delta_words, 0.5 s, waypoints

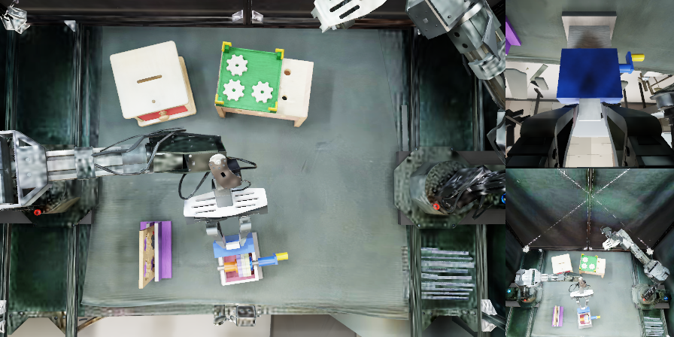R 156 582 289, -15 98 8, -84 -9 -54, 0. L -26 693 -108, 11 68 -72, 99 -1 14, 26. Camera 884, 2 100 6, 100 -2 0

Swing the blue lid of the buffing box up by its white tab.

R right 0 L right 1 up 1 away 8 tipnear 2 ccw 1 close 1
